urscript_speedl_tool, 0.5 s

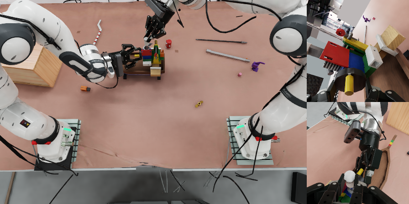R -30 739 638, -56 73 -39, -54 4 84, 22. L -78 867 641, 89 22 41, 2 86 -50, 56. Camera 1027, 0 93 37, 100 0 0

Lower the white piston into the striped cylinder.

speedl(in_tool([-0.004, 0.000, 0.004, 0.00, 0.00, 0.00]), a=5) # right
rq_move(254) # right
speedl(in_tool([0.000, 0.000, 0.000, 0.00, 0.00, 0.00]), a=5) # left
rq_move(208) # left
